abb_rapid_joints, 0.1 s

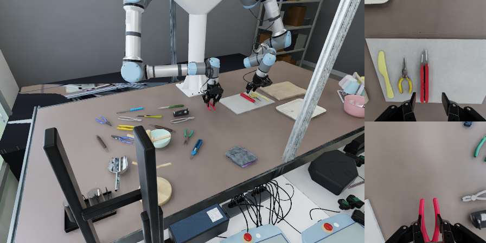R joints 32 -56 97 -91 111 -276, 427 -127 76, 0 0 -100, -29 -96 0, 38. L joints -41 -117 -99 -79 -134 -52, 393 262 85, -34 0 -94, 2 -100 0, 60. Camera 1445 -870 789, -74 38 -56, 45 89 0
T_ROB_R: MoveAbsJ [31.8,-56.4,97.5,-91.2,111.2,-276.0], vmax, fine, tool0;
T_ROB_R: g_MoveTo 37.7;
T_ROB_L: MoveAbsJ [-40.9,-117.1,-98.7,-78.5,-134.0,-52.4], vmax, fine, tool0;
T_ROB_L: g_MoveTo 60.5;

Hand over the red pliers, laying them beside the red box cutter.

T_ROB_R: MoveAbsJ [31.3,-56.1,98.0,-91.9,110.9,-271.5], vmax, fine, tool0;
T_ROB_R: g_MoveTo 0.6;
T_ROB_L: g_MoveTo 60.2;
